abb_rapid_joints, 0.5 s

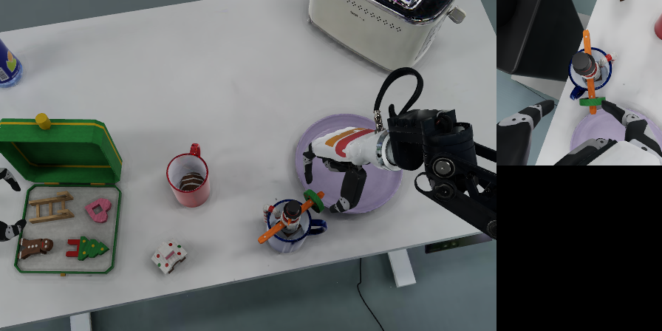R joints 68 -45 23 92 -55 39 -30, 394 -149 161, -36 34 -87, 90 37 -23, 54, tips -7 93 205, -9 170 211, -16 119 145, -37 124 145, -55 128 144. L joints -46 55 -24 -72 84 -8 -2, 478 342 103, 0 -38 -93, 100 -1 0, 54, tips -16 108 186, -13 188 188, 1 134 131, 21 141 129, 39 150 128. Camera 148 9 948, 37 -7 -93, -18 -98 0
T_ROB_R: MoveAbsJ [68.0,-45.0,23.1,91.6,-54.9,38.6,-30.3], vmax, fine, tool0;
T_ROB_R: g_MoveTo 54.1;
T_ROB_R: Set_thumb [-7.3,93.3,205.1];
T_ROB_R: Set_index [-8.9,170.0,211.5];
T_ROB_R: Set_middle [-16.1,118.9,144.7];
T_ROB_R: Set_ring [-36.5,123.5,144.8];
T_ROB_R: Set_little [-54.9,128.1,144.2];
T_ROB_L: MoveAbsJ [-46.4,55.0,-24.3,-72.1,84.2,-8.3,-2.1], vmax, fine, tool0;
T_ROB_L: g_MoveTo 53.9;
T_ROB_L: Set_thumb [-16.1,107.6,185.6];
T_ROB_L: Set_index [-12.7,187.8,187.7];
T_ROB_L: Set_middle [1.2,134.2,131.1];
T_ROB_L: Set_ring [20.7,141.0,129.5];
T_ROB_L: Set_little [38.6,149.8,128.2];

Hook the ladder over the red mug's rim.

T_ROB_R: MoveAbsJ [67.8,-49.9,22.1,91.5,-42.9,36.9,-31.3], vmax, fine, tool0;
T_ROB_R: g_MoveTo 60.9;
T_ROB_R: Set_thumb [-7.3,93.4,205.1];
T_ROB_R: Set_index [-8.9,169.8,211.5];
T_ROB_R: Set_middle [-16.1,119.0,144.5];
T_ROB_L: MoveAbsJ [-46.5,51.3,-23.5,-67.3,85.5,-7.3,-3.7], vmax, fine, tool0;
T_ROB_L: g_MoveTo 60.9;
T_ROB_L: Set_thumb [-16.1,108.3,185.6];
T_ROB_L: Set_index [-12.6,187.2,187.6];
